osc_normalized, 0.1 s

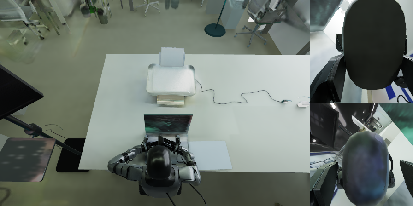R 227 -18 137, 34 90 28, 63 0 -77, 76. L 208 4 124, 22 -96 16, -64 -2 77, 64. Camera -92 21 1204, 51 2 -86, 3 -100 -1

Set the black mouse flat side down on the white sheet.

[0.003, 0.009, 0.003, 0.000, 0.000, 0.000, -0.91, 0.000, 0.000, 0.000, 0.000, 0.000, 0.000, 0.41]
